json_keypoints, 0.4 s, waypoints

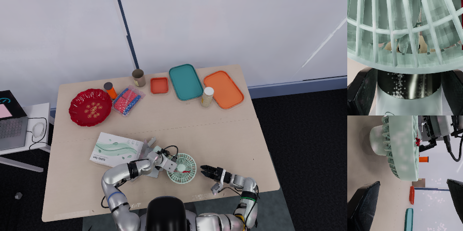R 220 -164 91, 38 90 -19, 14 15 98, 73. L 287 18 47, 16 -26 -95, -80 54 -28, 64. Camera 73 -32 1076, 41 0 -91, -4 -100 -1
{"right": {"points": [173.9, -272.1, 114.5, 213.2, -170.5, 46.1, 226.5, -156.8, 136.9]}, "left": {"points": [267.7, 49.4, 160.8, 253.5, 40.5, 34.7, 320.7, -4.7, 58.6]}}

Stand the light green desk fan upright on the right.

{"right": {"points": [173.7, -302.2, 114.8, 207.1, -195.0, 49.0, 244.2, -196.5, 142.7]}, "left": {"points": [271.7, 39.2, 199.9, 275.9, 2.2, 83.8, 314.5, -11.8, 97.7]}}
